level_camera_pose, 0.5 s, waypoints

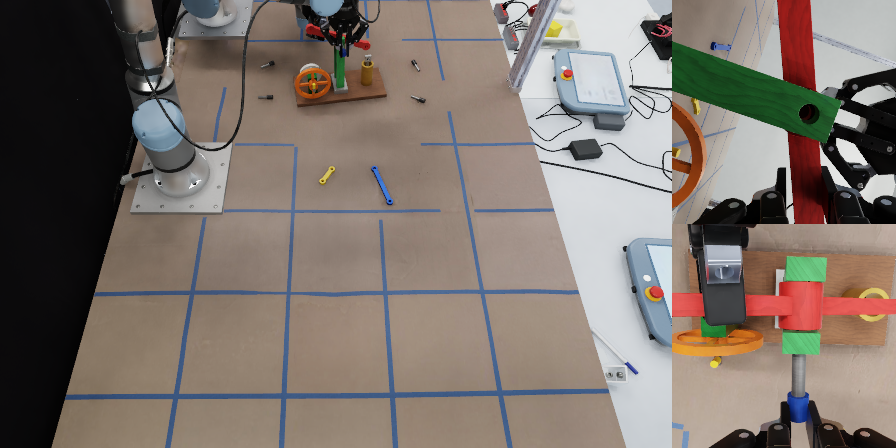R 21 817 1056, 1 100 -7, 98 0 18, 15. L -41 810 1128, 23 -1 -97, 33 -94 8, 26. Camera 1018, 0 86 51, 100 0 0
R505704514501600493598500518015 L490702532523499403533406508026

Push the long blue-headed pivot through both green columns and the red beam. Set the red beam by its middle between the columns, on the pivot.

R505705515500600494599501516000
